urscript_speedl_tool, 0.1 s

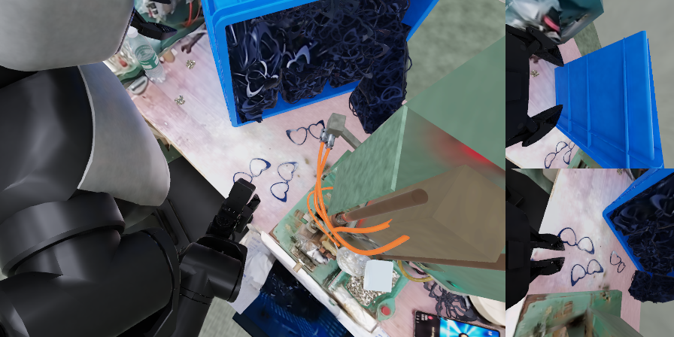R -3 817 151, 32 78 53, 86 0 -51, 15. L -204 580 584, 80 56 23, 25 3 -97, 92. Camera 858, 0 96 27, 100 0 0

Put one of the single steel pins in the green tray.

speedl(in_tool([-0.002, 0.004, 0.002, 0.00, 0.00, 0.00]), a=5) # right
rq_move(211) # right
speedl(in_tool([0.000, 0.000, 0.000, 0.00, 0.00, 0.00]), a=5) # left
rq_move(0) # left
